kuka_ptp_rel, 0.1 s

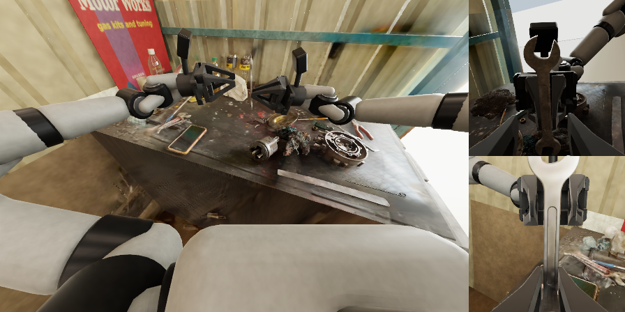R joints -75 56 -80 -99 79 -33 -56, 467 0 215, -4 100 7, 99 3 17, 12. L joints 43 121 70 -121 114 -19 -60, 462 67 251, 0 -99 10, -99 -2 -17, 36. Torso joints 640. Base. Camera 64 59 373, 70 0 -71, 0 -100 0

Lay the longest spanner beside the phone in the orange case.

R: GRIP(0.0)
L: PTP_REL {A1 -0.02, A2 0.24, A3 0.00, A4 -0.15, A5 0.27, A6 -0.29, A7 0.75}
L: GRIP(36.3)
